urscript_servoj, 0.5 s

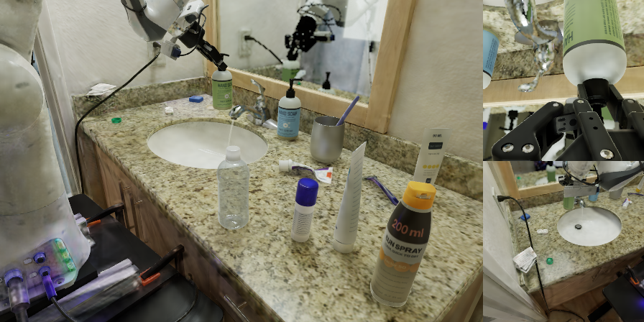R joints -8 18 36 -114 -73 138 98, 664 217 195, 64 -27 -72, 38 93 -1, 26. Camera -100 -578 400, 66 60 -45, 68 -73 1
servoj([-0.1474, 0.3088, 0.6216, -1.9878, -1.2810, 2.4040, 1.7118])
rq_move(179)

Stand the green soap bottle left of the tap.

servoj([-0.1453, 0.5279, 0.5847, -1.7568, -1.3542, 2.5775, 1.4569])
rq_move(255)
